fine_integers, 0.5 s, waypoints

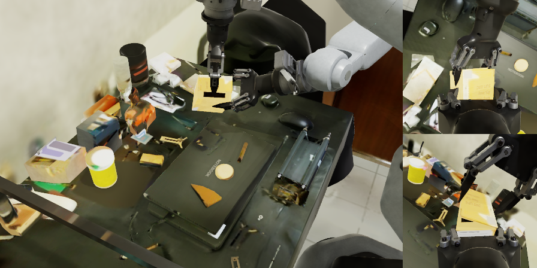R 517 -49 128, 87 12 -48, 37 -81 46, 64. L 515 -32 176, 0 4 -100, -44 90 4, 75. Camera 159 675 771, 35 -63 -70, -87 -49 0
51727,-4913,12807,23830,8610,14775,6442,51519,-3190,17567,-7083,30496,612,7510

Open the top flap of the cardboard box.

51713,-5039,12454,23861,8638,14681,2354,51228,-2693,18715,-6569,28905,-6461,7408
